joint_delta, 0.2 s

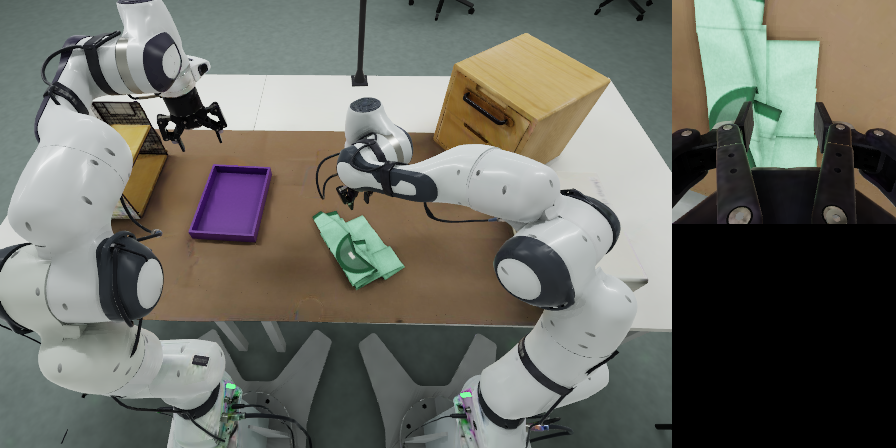R joints 15 14 21 -103 -4 114 9, 498 -25 150, -1 0 -100, 50 -87 0, 50. L joints 1 -7 -4 -98 -3 88 -19, 506 379 367, -3 -3 -100, 33 -94 2, 89. Camera -165 16 1008, 56 2 -83, 3 -100 -1

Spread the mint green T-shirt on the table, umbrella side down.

R518535507511479524493492
